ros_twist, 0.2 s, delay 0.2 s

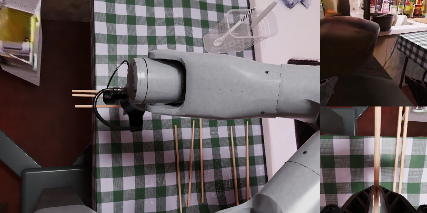R 268 -159 97, 0 0 -100, 100 -2 0, 5. L 244 398 178, 88 -37 -30, -38 -92 3, 83. Camera 150 14 857, 14 -32 -94, -6 -95 31

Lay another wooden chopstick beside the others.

right_twist: {linear: {x: 0.018, y: 0.001, z: -0.058}, angular: {x: 0.01, y: 0.01, z: 0.00}}
right_gripper: {position: 0.000}
left_twist: {linear: {x: 0.000, y: 0.000, z: 0.000}, angular: {x: 0.00, y: 0.00, z: 0.00}}
left_gripper: {position: 0.083}
